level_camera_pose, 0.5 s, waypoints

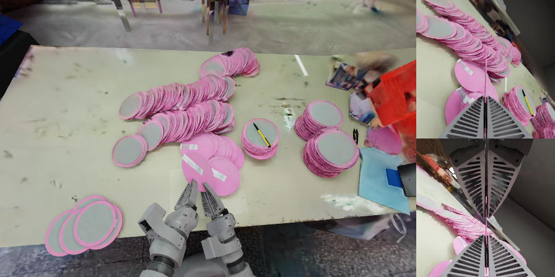R -1 621 112, -39 -6 92, 69 -68 25, 3. L -41 581 115, 21 52 83, 68 -68 25, 2. Base. Camera 777, 2 89 45, 100 -2 0
R500655278461494592569432525003 L490645279521552583568432525002 B500500500

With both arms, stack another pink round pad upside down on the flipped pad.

R500655278461494592568431525018 L490645279521552583569432525000
